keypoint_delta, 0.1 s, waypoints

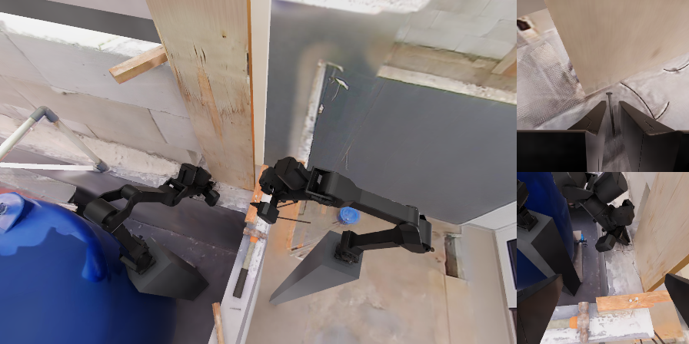R 7 689 320, -70 65 28, 36 -1 93, 86. L -193 962 479, 50 70 51, 71 0 -70, 10. Camera 975, 1 87 49, 100 -1 0

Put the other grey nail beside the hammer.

R500500500500500500500500500 L500500499491502507505502493
